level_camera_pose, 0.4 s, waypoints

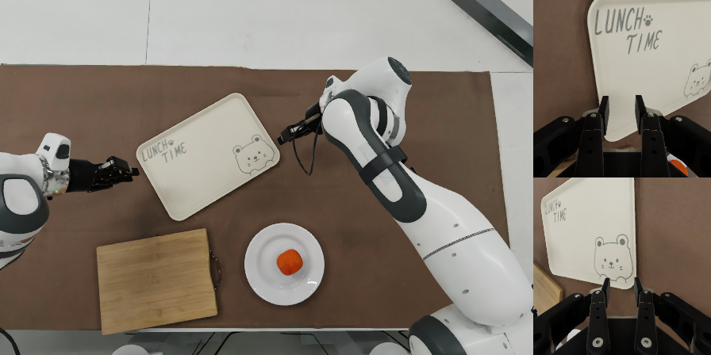R 71 783 233, -57 80 -16, 71 59 39, 36. L -345 764 126, 52 84 15, 74 -53 41, 30. Camera 872, 2 99 16, 100 -2 0
R518696308443580484571559539036 L414691281552584515574447541030

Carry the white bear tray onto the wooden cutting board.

R513708310439578483568562540036 L407699293561578517567439541035
